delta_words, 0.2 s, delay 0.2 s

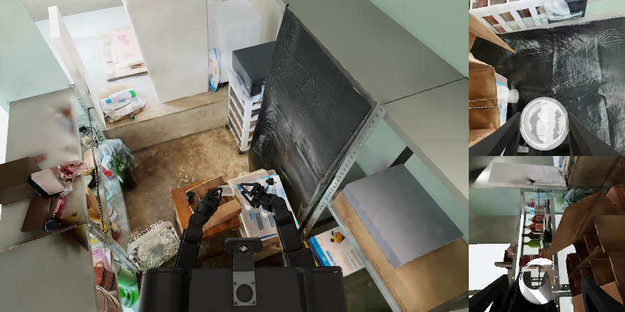R 57 1140 573, -85 12 51, 12 99 -2, 67. L -48 1129 554, 51 11 85, 19 -98 2, 42. Camera 1289, 1 84 55, 100 -2 0

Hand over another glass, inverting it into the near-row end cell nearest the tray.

R right 38 down 4 away 28 tipaway 5 tipright 18 open 1 L left 5 up 11 near 4 tipaway 2 cw 4 tipleft 17 close 10
